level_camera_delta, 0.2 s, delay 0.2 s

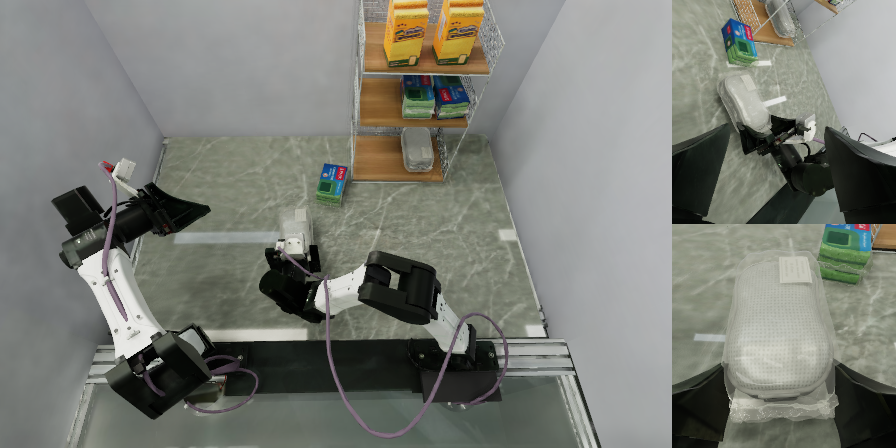R -94 881 446, -5 16 99, 100 -6 5, 76. L -286 641 415, 67 18 72, 59 -71 -38, 84. Camera 951, 1 86 51, 100 -1 0

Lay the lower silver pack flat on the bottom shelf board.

R541438523502503504484 L500500500500500500501
